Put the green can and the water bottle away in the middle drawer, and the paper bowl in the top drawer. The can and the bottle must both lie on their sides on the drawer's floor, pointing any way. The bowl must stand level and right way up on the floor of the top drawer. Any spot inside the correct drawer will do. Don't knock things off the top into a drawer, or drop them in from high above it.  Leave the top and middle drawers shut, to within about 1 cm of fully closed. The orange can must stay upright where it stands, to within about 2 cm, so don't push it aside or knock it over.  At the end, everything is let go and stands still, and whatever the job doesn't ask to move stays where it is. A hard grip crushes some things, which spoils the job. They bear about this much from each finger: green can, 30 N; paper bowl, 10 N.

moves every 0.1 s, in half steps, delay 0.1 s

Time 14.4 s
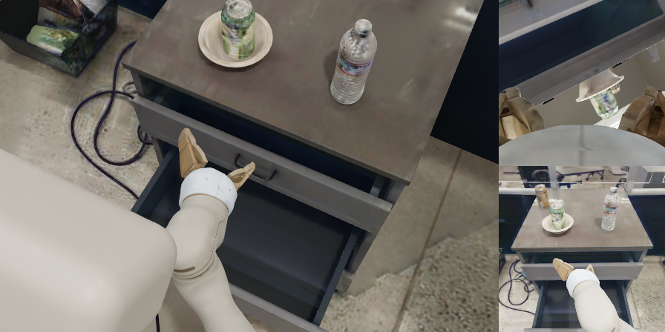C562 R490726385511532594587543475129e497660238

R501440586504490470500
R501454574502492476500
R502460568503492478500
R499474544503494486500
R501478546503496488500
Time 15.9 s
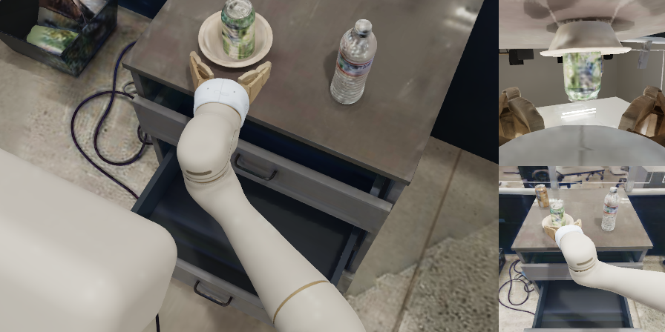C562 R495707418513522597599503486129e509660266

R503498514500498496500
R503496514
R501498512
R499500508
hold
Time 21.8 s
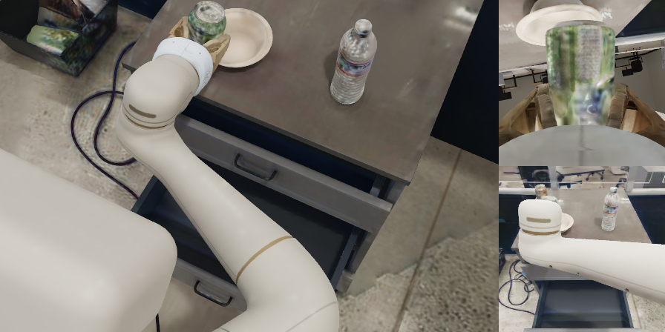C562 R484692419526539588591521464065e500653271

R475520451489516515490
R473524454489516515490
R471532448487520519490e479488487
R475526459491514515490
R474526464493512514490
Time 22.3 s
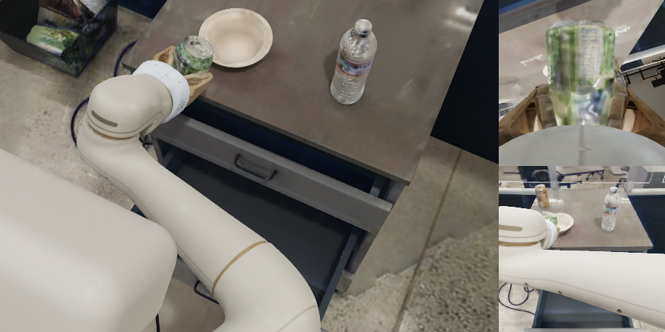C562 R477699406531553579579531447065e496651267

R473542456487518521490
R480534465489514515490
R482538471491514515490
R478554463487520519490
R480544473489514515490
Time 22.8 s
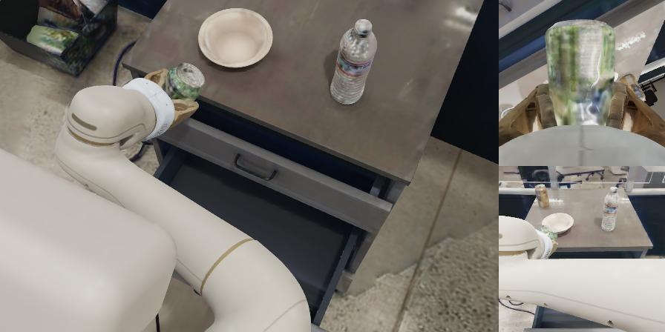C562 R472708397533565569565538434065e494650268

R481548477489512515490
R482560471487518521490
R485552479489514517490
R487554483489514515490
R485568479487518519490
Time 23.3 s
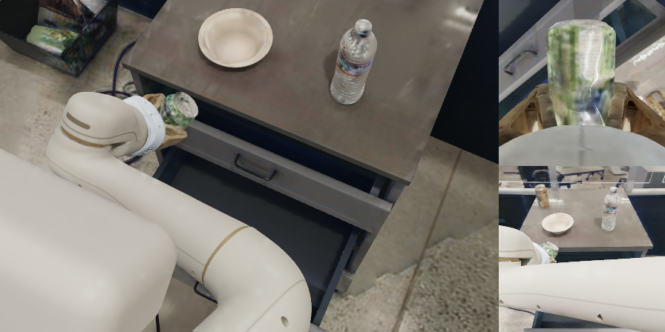C562 R467719390531575558548540422065e496652273

R487560483487512517490
R489560487487512517490
R489570485487518519490
R489566487489516517490
R491568491489514515490
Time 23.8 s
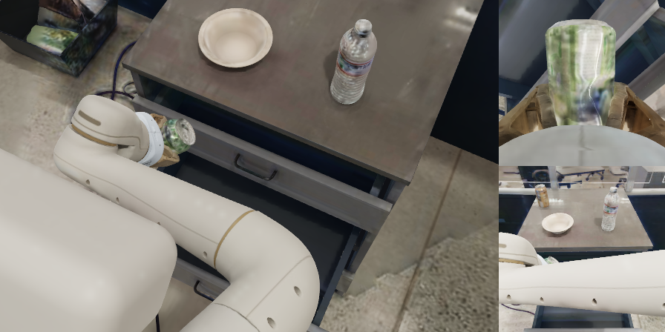C562 R464734386525585546529539413065e501655281

R491574491487516517490
R491574491487514517490
R494574494487514517490
R494578494487516519490
R494580494487514519490e521526543
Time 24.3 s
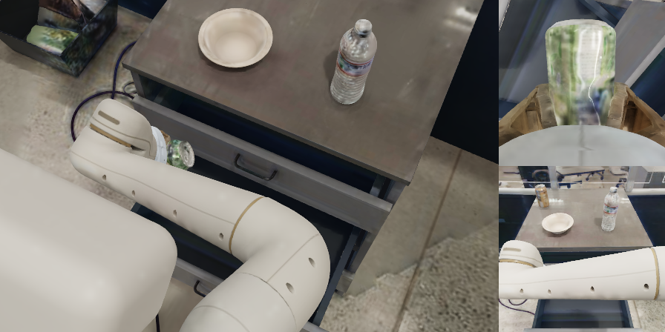C562 R461750385517592535511533406065e506661290

R496580496487514519490e521526541
R496580498487516517490
R496584498487516517490
R496554496491508511490
R498554496491508511490
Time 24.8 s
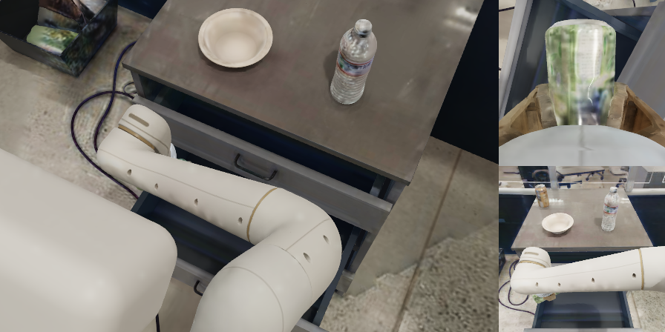C562 R460768385506597524493525403065e512668300

R496566498491514515490
R496582496487516519490
R498554496493508510490
R500554496493510510490
R496564498491514515490
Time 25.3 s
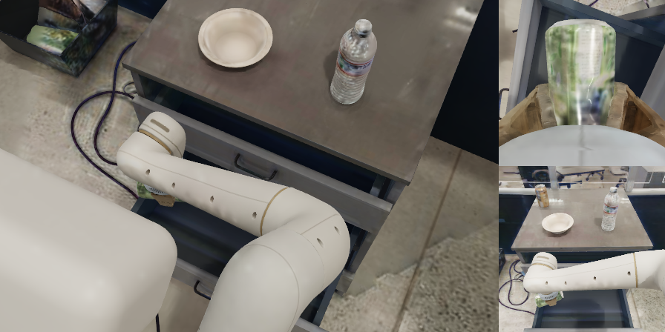C562 R459781385497598518481517403065e516676307

R498582498487514517490
R500556498491510511490
R500556498493508508490
R498566500495508510490
R498582496493510512490
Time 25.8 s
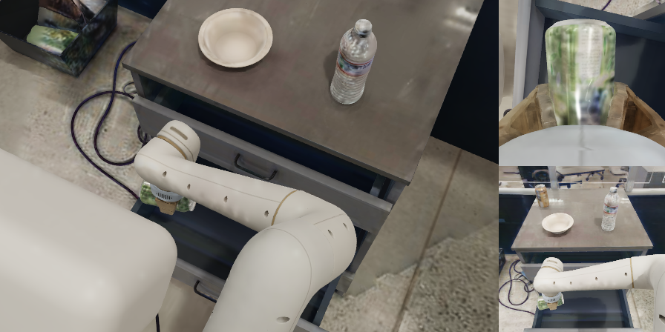C562 R458796385488599512471508405065e521685314

R498558496493508508490e510530525
R498558496494506504490e506528528
R496566498496504504490
R496580494494504506490
R497560492496504504490
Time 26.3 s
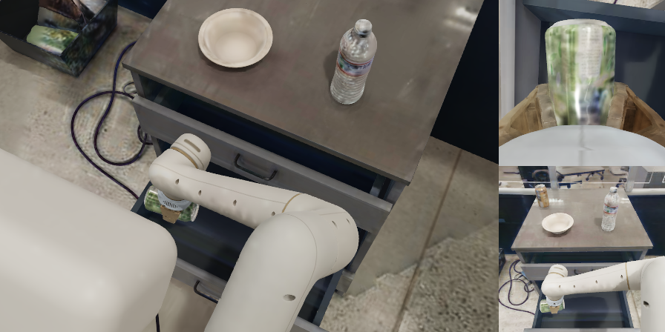C562 R458812386483598510464503407065e524694321

R497560492
R498570494
R497582490496500502490
R496560492
R497560492
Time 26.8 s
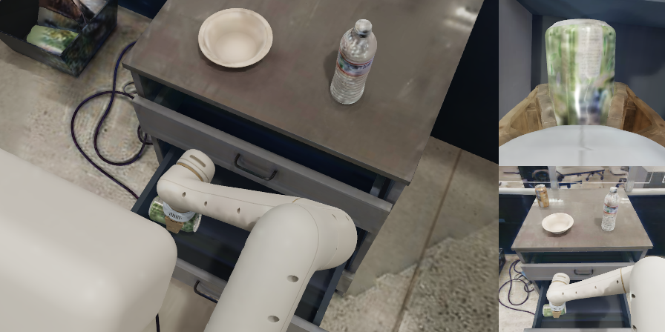C562 R458827385481598509463501407065e525704327

R496562498
R496564494e496536532
R496552496
R498534496
R498528496
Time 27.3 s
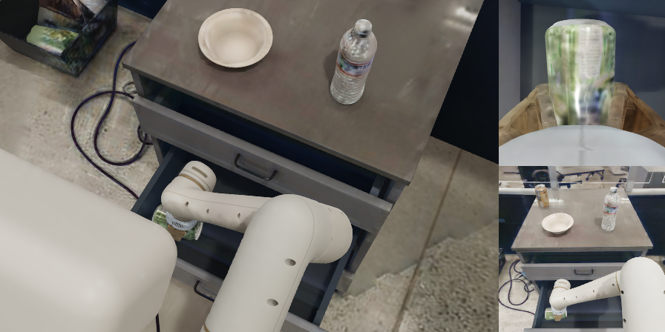C562 R458840385481598508463501407065e525711333

R498528498
R498526496
R498522496
R500518498
R500516498
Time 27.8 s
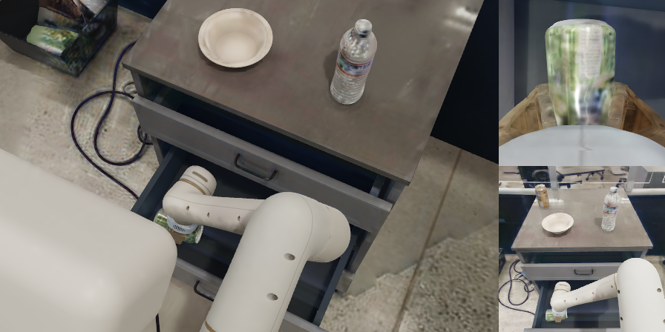C562 R458845385481598508463501407065e525715335

R498516498
R498516498
R498516498
R500510498498500500525
R500508494498500500525
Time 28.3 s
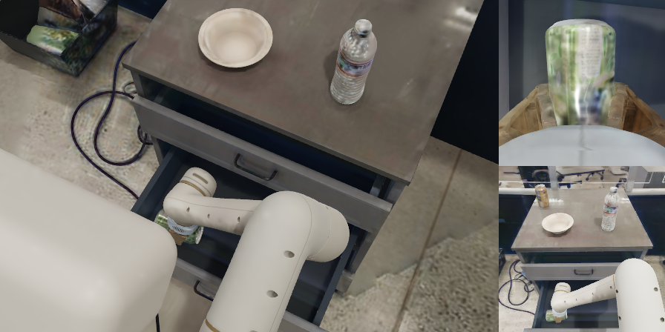C562 R457848385481598509463501407068e525717336

R500506494500500500517
R500504496
R500504496
R498504494
R498502496
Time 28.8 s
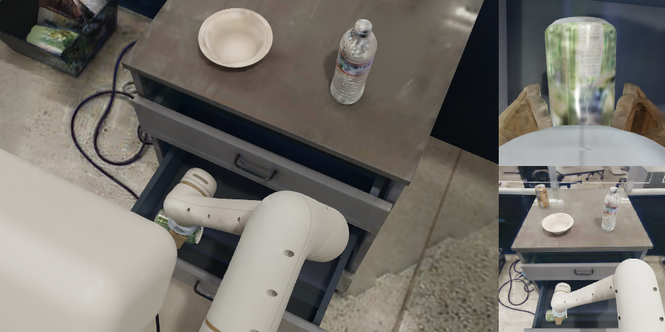C562 R458848385481598509463501407089e525717336

hold
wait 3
R500470500
R500438500
R506402506
R510384505502498498500
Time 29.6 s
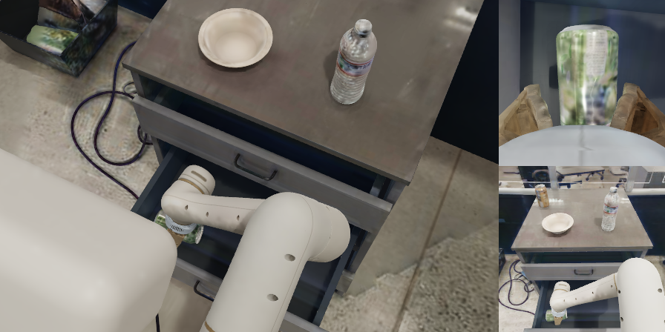C562 R457841384480598507463499407089e525712333

R520376505503494492540
R528374502507492488540
R540376497509486483527
R550380493509484479508
R556384490510482475500
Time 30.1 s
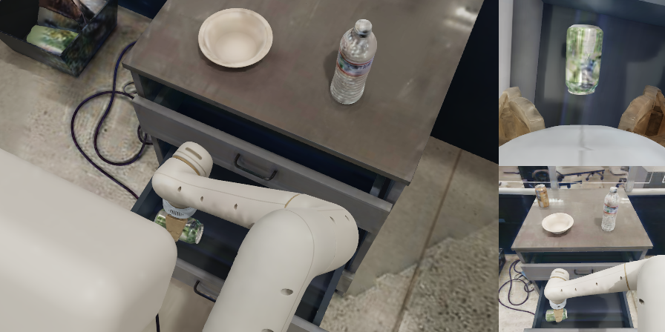C562 R462813382488599508472505404128e523692320

R560386490512478471500
R561386488512478471500
R561386486512478471500
R561386486510478471500e458418408
R561386486510478471500
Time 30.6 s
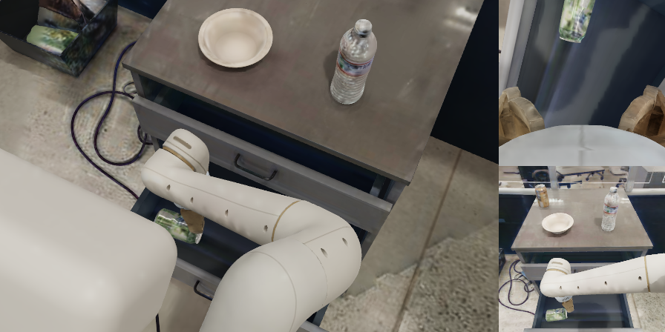C562 R477786379509598516495517402128e516672300

R563384486512478471500
R563386484512478471500
R563386486512478471500
R563386488512478471500
R566388492512478471500
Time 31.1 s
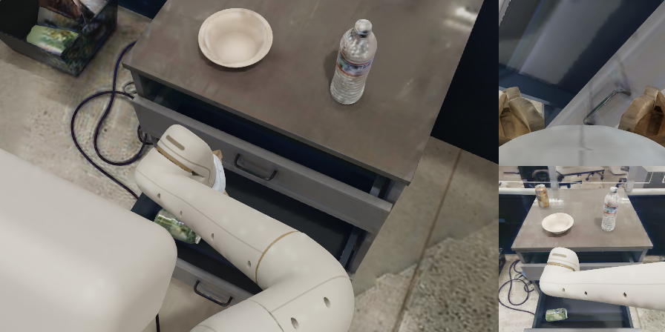C562 R492760375528592529523523405128e506657278

R568388498512478469500
R570390506512480469500
R569392512512478471500
R569398518512478471500
R571400522512478471500
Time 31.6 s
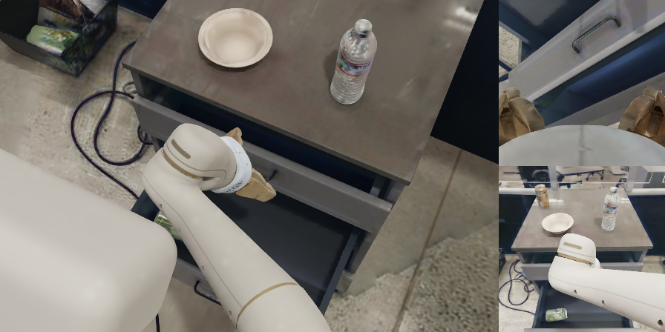C562 R508734377542579544549521416128e496650259

R572406528510478471500
R574408531512478471500
R573412541512476473500
R575416545510478473500
R575424551510478473500
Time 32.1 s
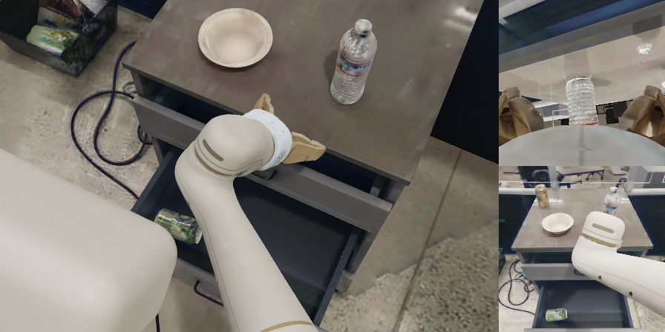C562 R526712386549562562572512431128e493649252

R574432555510478473500
R561448550509482479500
R549460545505486484500
R526480526503494492500
R507494512
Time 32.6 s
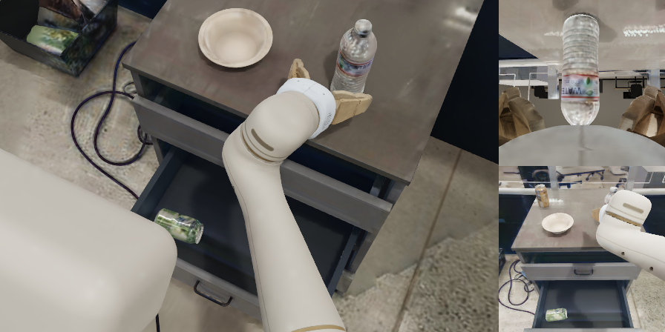C562 R542698398549547573583500444128e497650254

R498498504
hold
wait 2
R511508515
R522518531
R531534546
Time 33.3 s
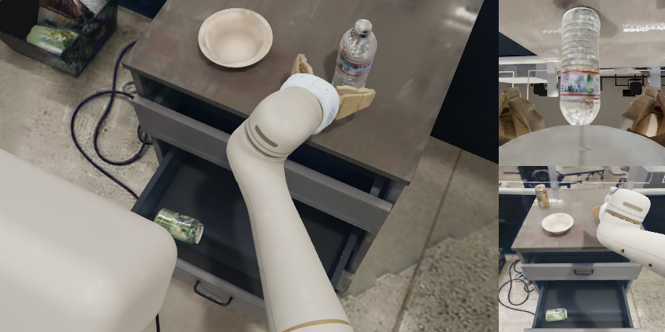C562 R543698400549546574583500445129e499651257

R533538552
R520528535
R520526533498500502490
R529526540500500500490
R529534544498500500481
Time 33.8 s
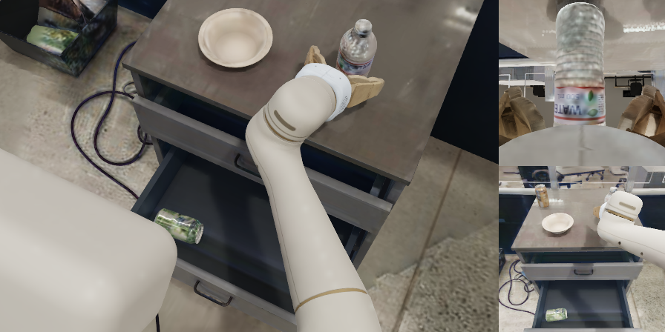C562 R550704410549547574583500445123e507655267

R523532541498500502481
R513516523500500500481
R504508508500500500481
R502500500500500500481
R502500500500500500481
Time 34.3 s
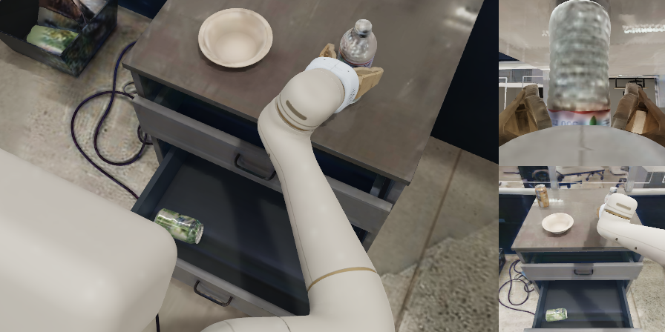C562 R554709417549547574583500445089e511658274

R502500500500500500481
R500500500500500500481
R498498500500500500481
R498498500500500500482
R498500500500500500490
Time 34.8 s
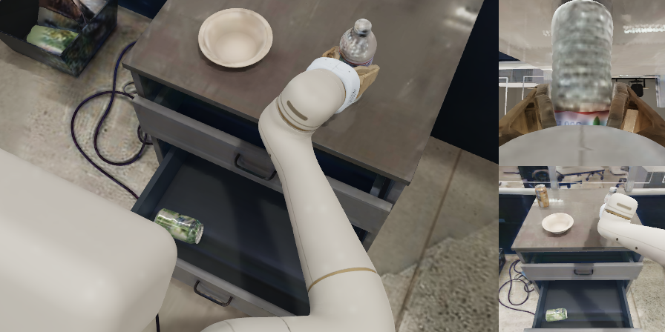C562 R554709416549547573583500445068e511658274

R498500500500500500490
R500500500500500500490
R500498500
R496478496
R494458492
R493442488
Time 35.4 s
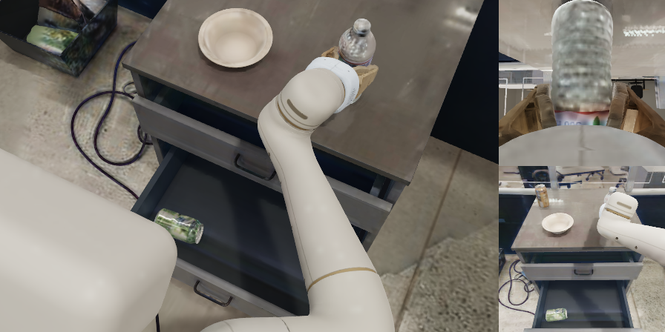C562 R553709416548549573583500445067e511658273

R497428488
R499448492
R504470498
R504484500
R504484500
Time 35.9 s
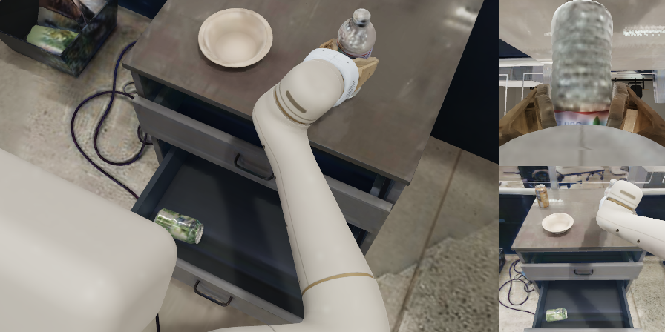C562 R552701414548548573583500445067e508656271

R504484500
R504484500
R504488498
R502492498
R502494500
hold
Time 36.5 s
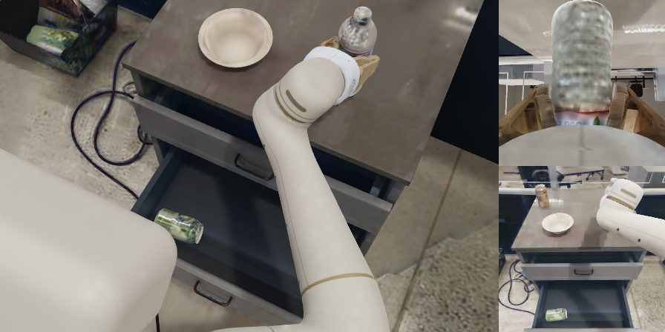C562 R552700414549548573583500445067e508656270

hold
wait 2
R477500479499502508490
R455502461495506514490
R445500449493508516490
R447498449493508516490
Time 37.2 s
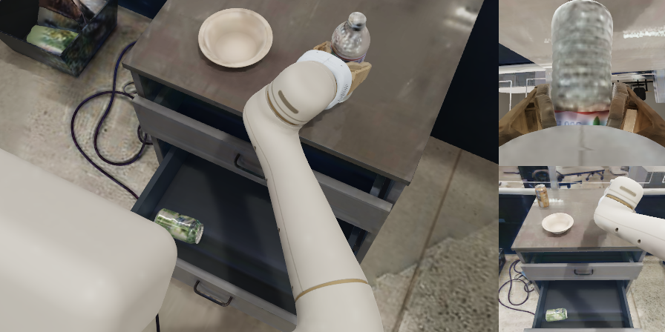C562 R547700410547553571582505442067e506654267

R447498447493510516490
R468498466497506510490
R464498466497504510490
R455506455493508514490
R445502447493510516490
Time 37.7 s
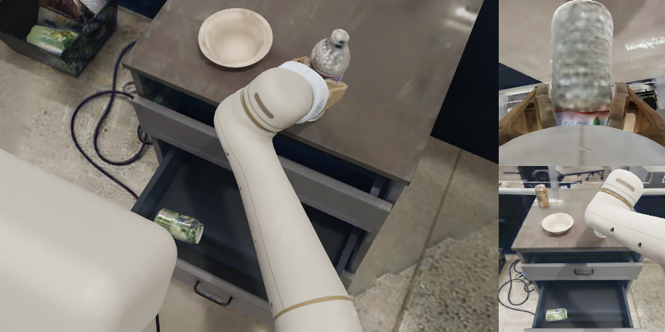C562 R535700399544562565576512437067e500651260

R464498466495506510490
R466500466495506510490
R455506457493508516490
R447502449493508516490
R468502464495506510490
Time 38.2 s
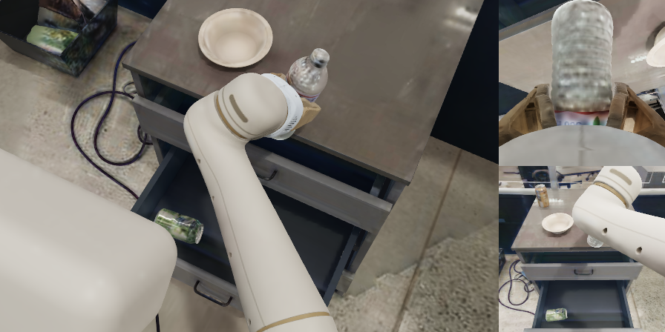C562 R523700389539571559570519431067e494649254

R468510464495506512490
R457520453493510518490
R450520445491512521490
R457528447489512521490
R461538450489512523490
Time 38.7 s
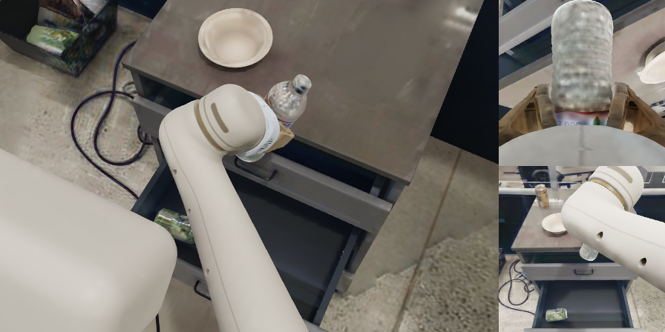C562 R512703378532579552561525425067e489647248

R469538458491510521490
R478548461491512521490
R482560461489512523490
R486558467489510521490
R494564474489510521490
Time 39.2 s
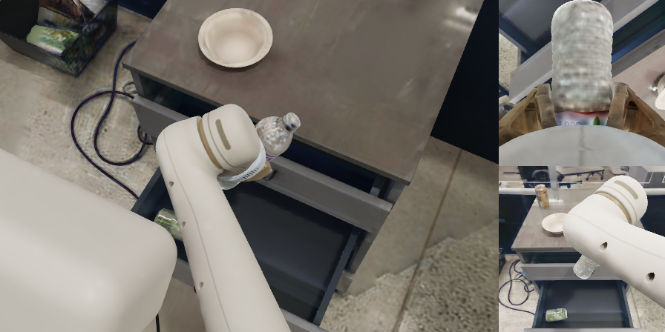C562 R505713368520588543548529418067e486647245

R497574478489512523490
R500580476489512523490
R505580480489510521490
R509582483489510521490
R511584487491510523490
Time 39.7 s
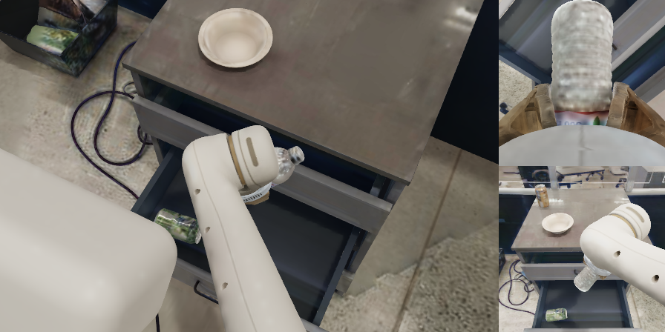C562 R504729364508593535535531412067e490649247

R509560489493506514490
R509560489493506514490
R509570489491508517490
R513586485489510521490
R507560490493506514490
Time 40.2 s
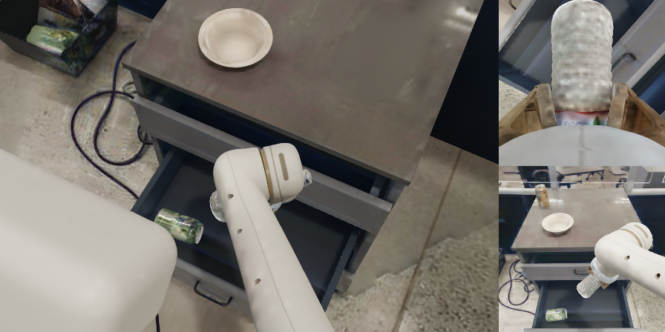C562 R507744362497595531526530408067e498652251

R505560490493508514490e525510522
R507570490493510516490e534516526
R509584487489508519490
R503558492493504514490
R505558490493506514490
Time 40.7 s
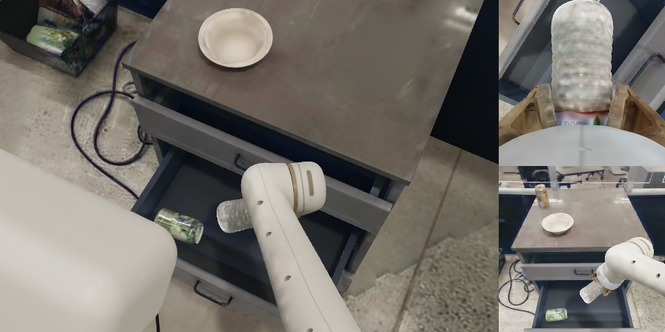C562 R509759360487596526516528405067e506656256

R505568490491508519490
R509584485489510521490
R505558492493506514490
R503556492493506514490
R505566492493508518490
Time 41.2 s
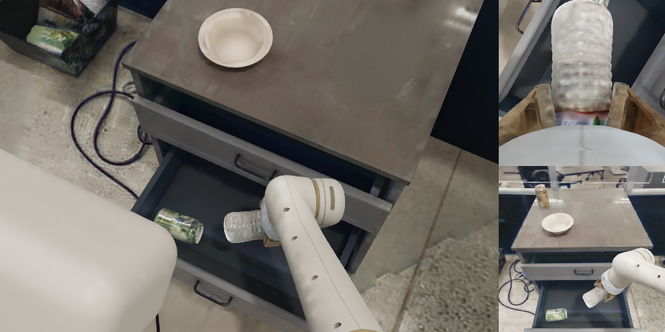C562 R512773359478595523508525403067e515663261

R509582487491510523490
R505556490493508516490
R501556492493506514490
R503566492493506514490
R505582488491508519490
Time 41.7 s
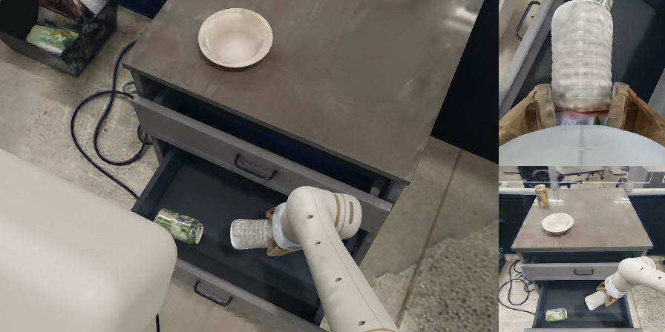C562 R514787358467592520499521402067e524671266

R499556490495506514490
R498556494495506512490
R500568494495506512490
R499582490493504512490
R495558490495502510490
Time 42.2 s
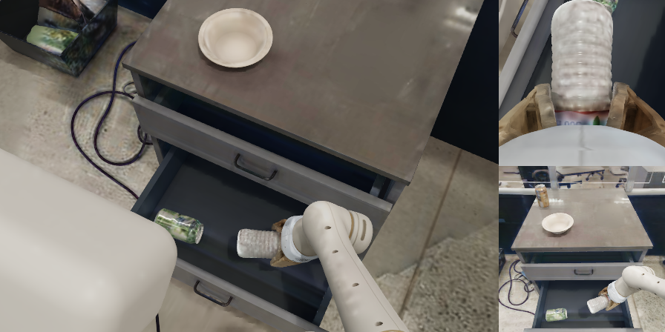C562 R517802356460590519492517402067e533681270

R494556494497502508490
R494568496498504506490
R494582492497502508490
R489556491495500508490
R490556495496500504490
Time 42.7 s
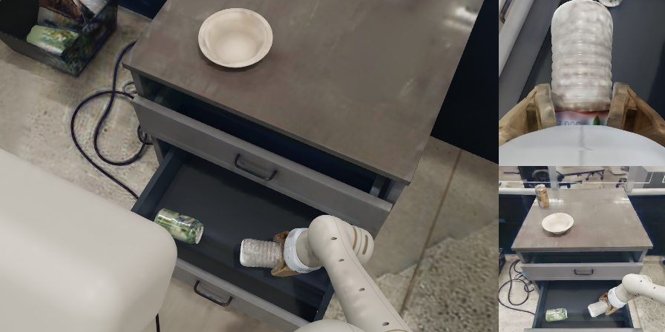C562 R518817356456588518489515402067e539692275

R490568499
R488582493
R488556493496500504490
R488554495
R490560497
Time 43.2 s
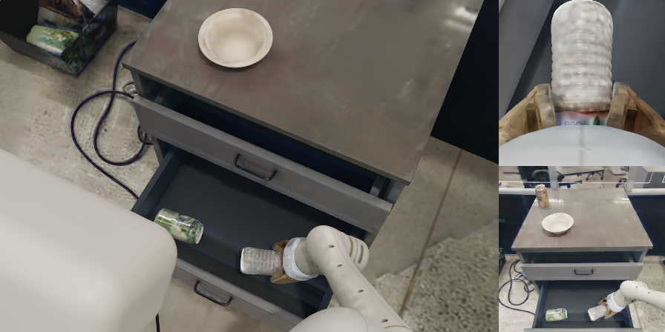C562 R518831356456588518489515402067e543700280

R488562493
R486552493
R488536497
R488530495
R490528495
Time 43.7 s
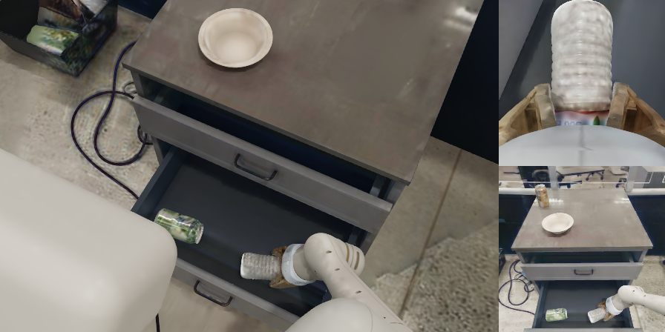C562 R518842356456588518489515402067e546707284

R490526495
R490522495
R490520495
R490518495
R490518495
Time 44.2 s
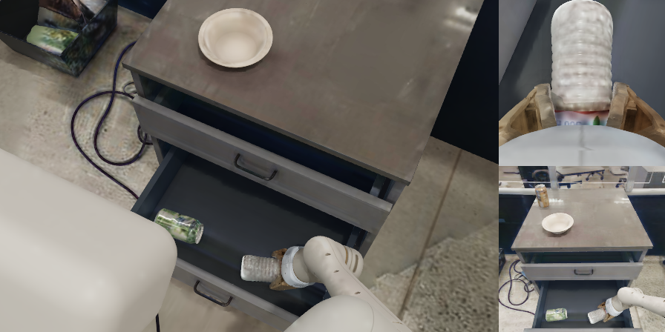C562 R518846356456588518489515402067e547711286

R490518497
R490516495
R490510495498500504523
R490506495498500504523
R490506493498500502516
